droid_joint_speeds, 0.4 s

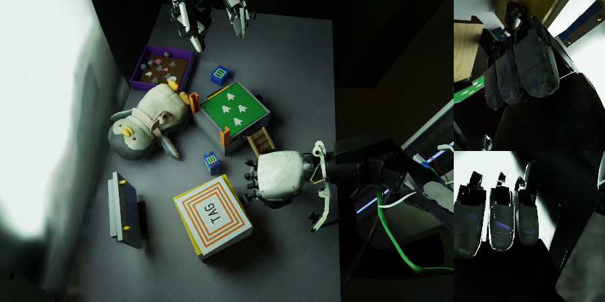R joints -15 -62 86 -65 34 59, 483 -77 270, -39 91 11, -92 -40 3, 67, tips 39 118 71, 43 26 78, 24 75 5, 38 73 -10, 51 70 -25. L joints 48 -59 35 -75 -66 115, 362 145 62, 9 -55 -83, 99 11 4, 49, tips 34 -106 77, 36 -31 80, 22 -73 12, 37 -72 -1, 51 -71 -14. Camera 461 380 678, 1 -46 -89, -100 -2 0

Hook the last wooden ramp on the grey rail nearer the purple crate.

[0.00, 0.00, 0.00, 0.00, 0.00, 0.00, 0.26, 0.000, 0.000, 0.000, 0.000, 0.000, 0.000, 0.000, 0.000, 0.000, 0.000, 0.000, 0.000, 0.000, 0.000, 0.000, -0.09, -0.04, 0.02, 0.15, -0.04, -0.64, 0.99, 0.000, 0.000, 0.000, 0.000, 0.000, 0.000, 0.000, 0.000, 0.000, 0.000, 0.000, 0.000, 0.000, 0.000, 0.000]
